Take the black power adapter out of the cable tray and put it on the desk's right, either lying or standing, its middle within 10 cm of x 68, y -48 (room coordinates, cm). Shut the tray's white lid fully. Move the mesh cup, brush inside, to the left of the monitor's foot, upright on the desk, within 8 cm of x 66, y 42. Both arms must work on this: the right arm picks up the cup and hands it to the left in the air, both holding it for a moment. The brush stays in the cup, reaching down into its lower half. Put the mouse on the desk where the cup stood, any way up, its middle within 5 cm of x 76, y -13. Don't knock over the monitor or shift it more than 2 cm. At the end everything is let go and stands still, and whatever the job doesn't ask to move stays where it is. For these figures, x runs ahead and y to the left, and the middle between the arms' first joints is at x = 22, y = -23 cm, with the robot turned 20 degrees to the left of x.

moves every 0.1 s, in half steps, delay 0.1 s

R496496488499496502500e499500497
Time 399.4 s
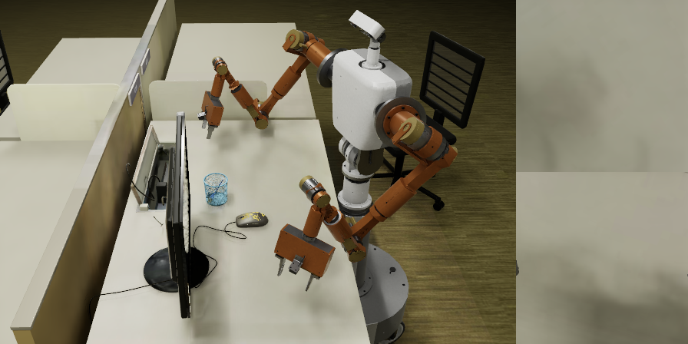C535 R444790745473596491471500596084e504790775 L524791528477597491415484550084e575792565

R485484452498488512500e490496492 L504504501
R481472404496478522500e484494486 L504506501
R484462360492466529500e475492480 L502504501
R497452325488458534500e470488477 L502502501
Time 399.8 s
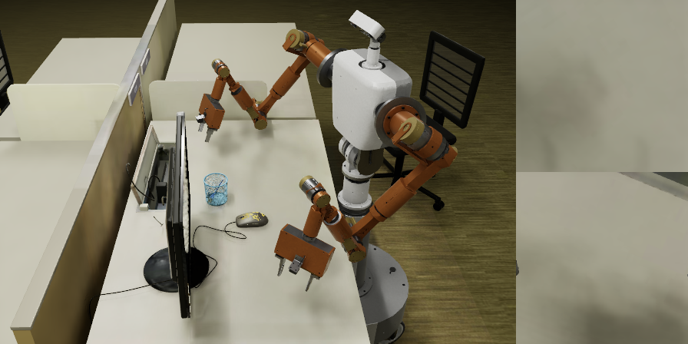C535 R441787732465593486460499592084e501789773 L524791528477597491415484550084e575792565

R522450302486452533500e465484475
R552454296485448531500e463482474
R582462302482446527500e464482476
R605472321482448521500e465480479
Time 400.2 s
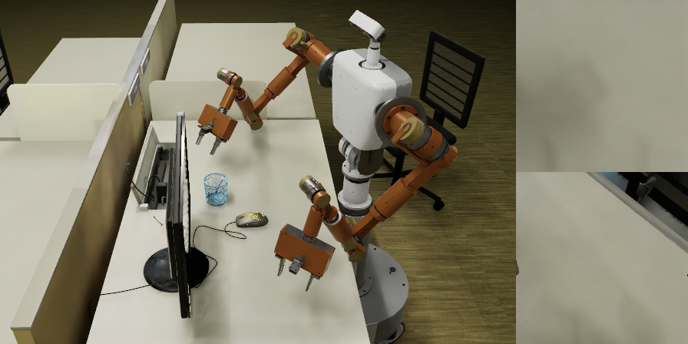C535 R449778690455580461431496573084e495786768 L524791528477597491415484550084e575792565

R614484349485452514500e465480479
R608494384488460509500e468480482
R588500421492470506500e477484487
R554500456495482502500e486490493
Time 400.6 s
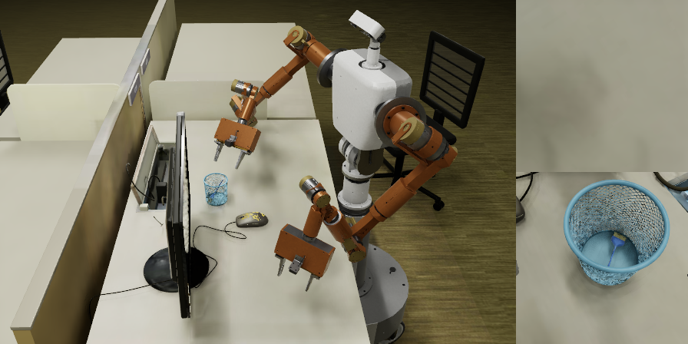C535 R469776663463572442414496550084e489783764 L524791528477597491415484550084e575792565

R521498484497492501500e493496495
R503496497
hold
R501496498
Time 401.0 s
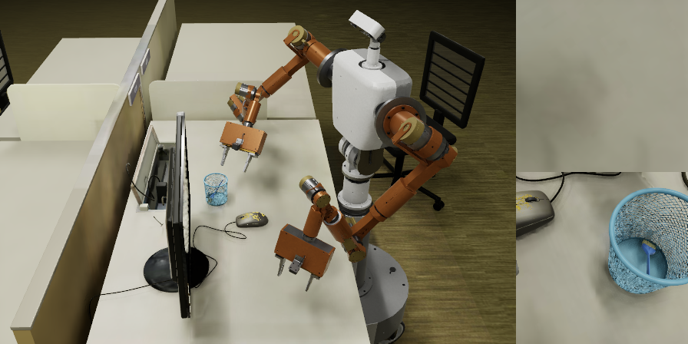C535 R476777658467571438410496543084e487782764 L524791528477597491415484550084e575792565

R501496498
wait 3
R489516483e498498499
R464552451e495496502
R447584434e492496506
R454574451e492496506
R479534482e496498501
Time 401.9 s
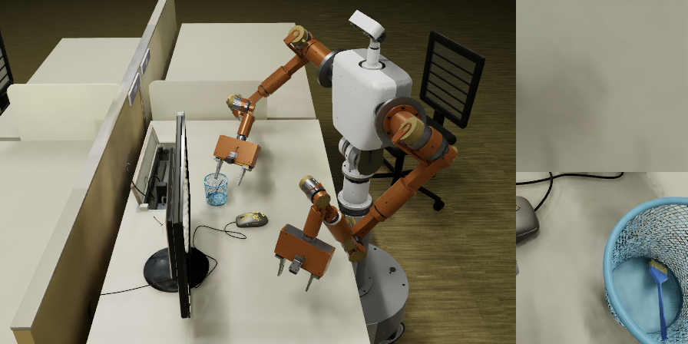C535 R470786649468570437410497543084e486782765 L524791528477597491415484550084e575792565

R495506496
hold
hold
hold
R500500500500500500460 L500500500500500500462
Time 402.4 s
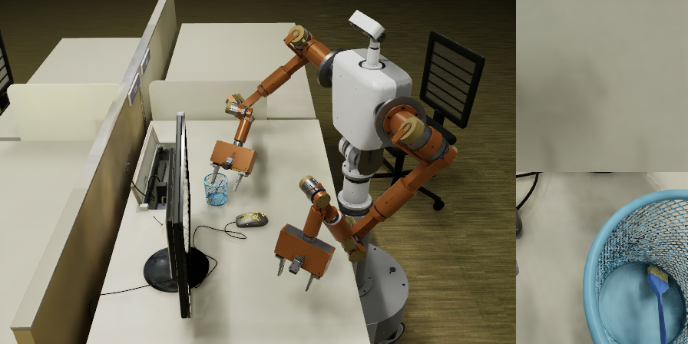C535 R467791647467571437410496543084e486781765 L524791528477597491415484550084e575792565

R500500500500500500460 L500500500500500500462
R500500500500500500460 L500500500500500500481
R500500500500500500460
R500500500500500500471
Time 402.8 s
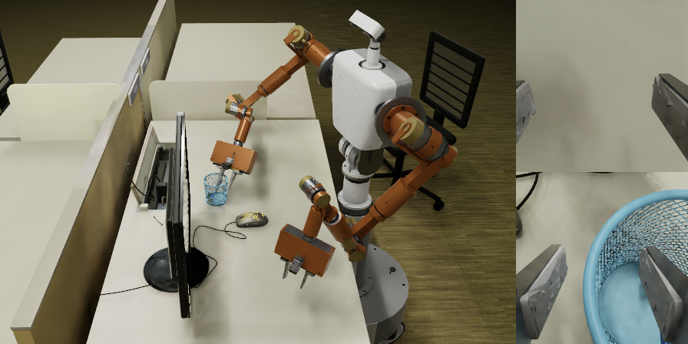C535 R467791647467571437410496543034e486781765 L524791528477597491415484550049e575792565

R500500500500500500489
hold
hold
hold
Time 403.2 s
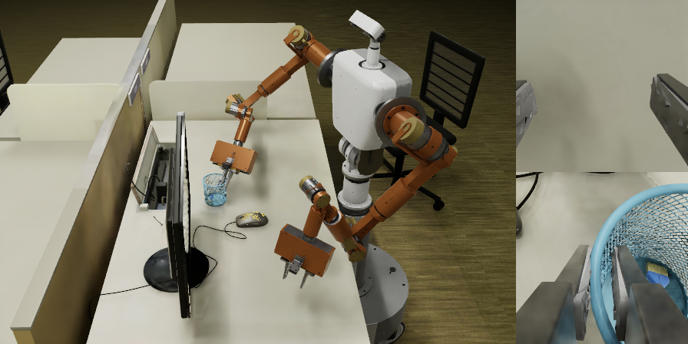C535 R467790647467571437410496543008e486781764 L524791528477597491415484550048e575792565

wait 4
R512490490501494498500e497496486
R545462463503476497500e488488455
R583426434503454497500e480476420
R613398422499438497500e478464401
R624388432496432501500e481460398
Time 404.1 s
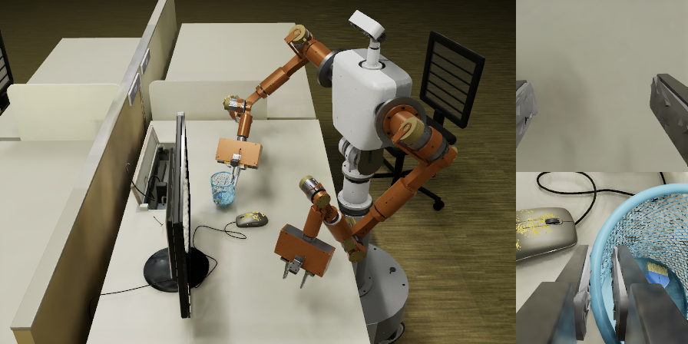C535 R479780638484572433402497520007e483778754 L524791528477597491415484550048e575792565

R612398453495440502500e487460412
R575432474497460501500e491472442
R531472490497484501500e496488475
R505494498
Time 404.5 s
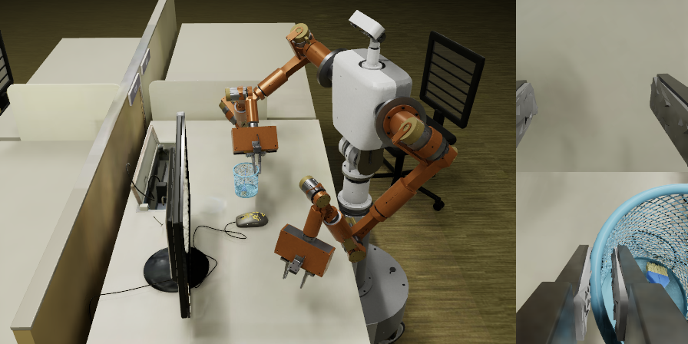C535 R499763629509570430401496483007e481771739 L524791528477597491415484550048e575792565

hold
hold
hold
L492498506500504500500e497498501
L472494518501518503500e489494500
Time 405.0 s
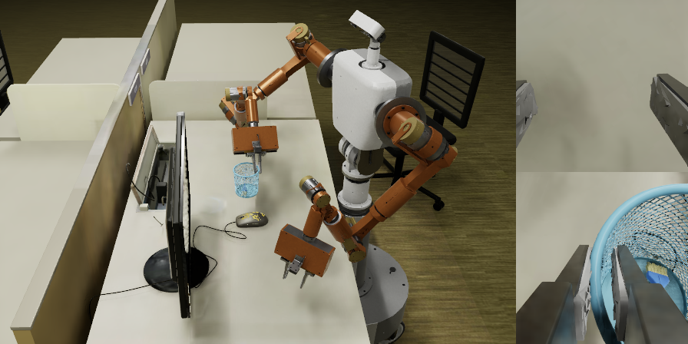C535 R499763629509570430401496483007e481771739 L524791528477597491415484550048e575792565

L447490534500538506500e480490501
L424482553500554511500e470486502
L406474573502568513500e461480501
L397466593501580515500e453474500
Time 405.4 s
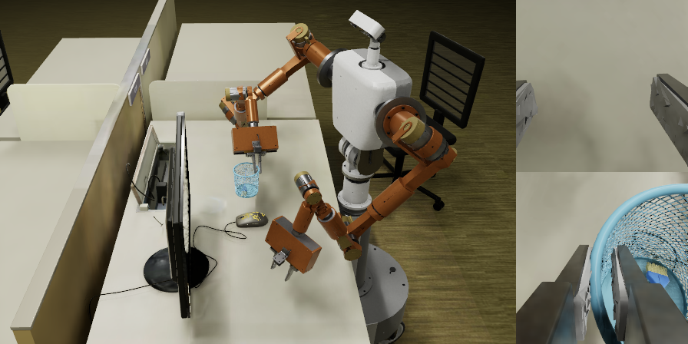C535 R499763629509570430401496483007e481771739 L512789537471596500436480575048e570789565

L394458611501588520500e449470501
L397450627503594522500e446466504
L408444639501596526500e443462505
L421438648503598529500e445460506
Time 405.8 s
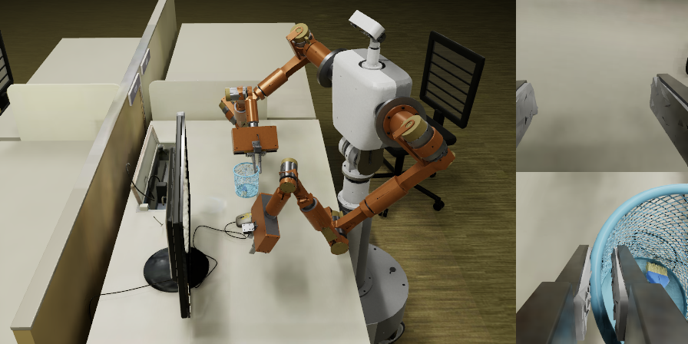C535 R499763629509570430401496483007e481771739 L490780562464591523500475597048e560783566

L440434650504596529500e445458506
L456430648506592530500e447456504
L473430641508586531500e451456506
L488432629511578529500e457460508
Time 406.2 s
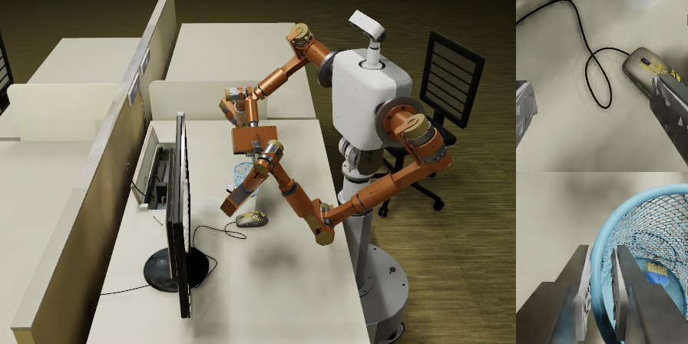C535 R499763629509570430401496483007e481771739 L479766593472582550568481571048e549774567

L500436613512568526500e461462507
L506444596511558523500e466466505
L509454575510546519500e473470503
L509466552508534513500e480478503
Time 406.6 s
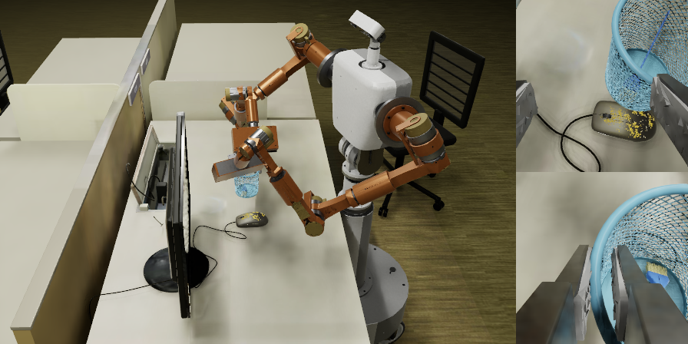C535 R499763629509570430401496483007e481771739 L479754616486573567595492529048e542767568

L506480530504520508500e489486502
L502492511501506503500e495494502
hold
hold
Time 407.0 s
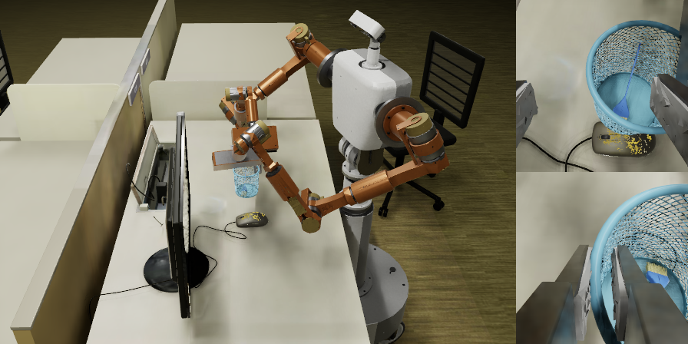C535 R499763629509570430401496483007e481771739 L480750621491571570599496517048e540765569

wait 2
L496526522e512512521
L492576563e534538559
L497586573e541542568
L502546541e523522538
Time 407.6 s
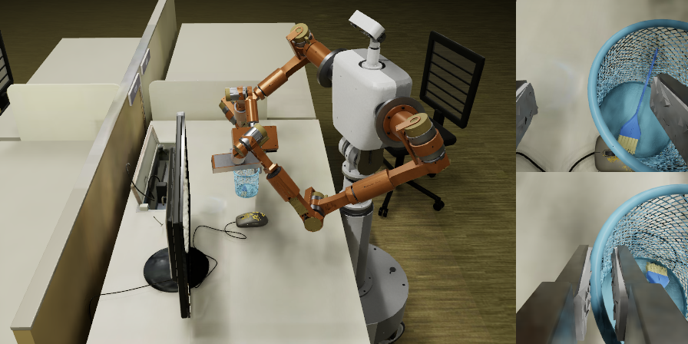C535 R499763629509570430401496483007e481771739 L479759629491571570599497517048e543768575

L500510511
L500500500
hold
hold
L500500500500500500460
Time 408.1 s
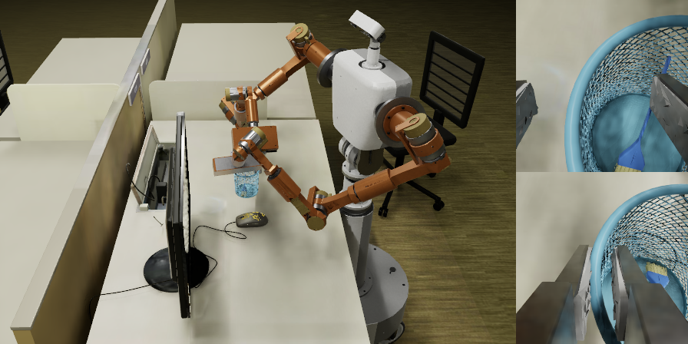C535 R499763629509570430401496483007e481771739 L479763632491571570599496516048e545771579

L500500500500500500460
L500500500500500500478
hold
hold
